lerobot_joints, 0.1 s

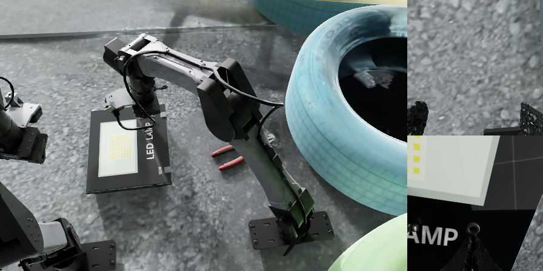R joints 43 134 120 -70 0 -58, 353 66 82, 8 7 -99, 98 17 9, 4. L joints 18 71 65 -77 -2 30, 202 331 176, 12 7 -99, -22 -97 -9, 75. Camera -230 -11 850, 54 -8 -84, -14 -99 0
{"right_j1.pos": 42.8, "right_j2.pos": 133.8, "right_j3.pos": 120.4, "right_j4.pos": -70.4, "right_j5.pos": 0.0, "right_j6.pos": -57.6, "right_grip.pos": 4, "left_j1.pos": 17.7, "left_j2.pos": 70.6, "left_j3.pos": 65.3, "left_j4.pos": -76.8, "left_j5.pos": -1.6, "left_j6.pos": 30.1, "left_grip.pos": 80}

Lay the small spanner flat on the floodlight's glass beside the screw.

{"right_j1.pos": 43.8, "right_j2.pos": 133.2, "right_j3.pos": 119.8, "right_j4.pos": -68.5, "right_j5.pos": 0.3, "right_j6.pos": -56.7, "right_grip.pos": 0, "left_j1.pos": 17.7, "left_j2.pos": 70.6, "left_j3.pos": 65.3, "left_j4.pos": -76.8, "left_j5.pos": -1.6, "left_j6.pos": 30.1, "left_grip.pos": 81}
